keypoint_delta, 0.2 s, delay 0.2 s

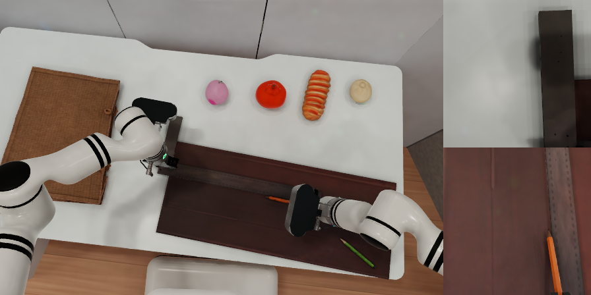R 193 907 82, -19 97 17, 23 -13 96, 7. L -153 948 191, 0 100 0, 98 0 -20, 32. Camera 971, 0 97 24, 100 0 0

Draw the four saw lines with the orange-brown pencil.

R563501488504499508501501494 L500500500468499506531500494
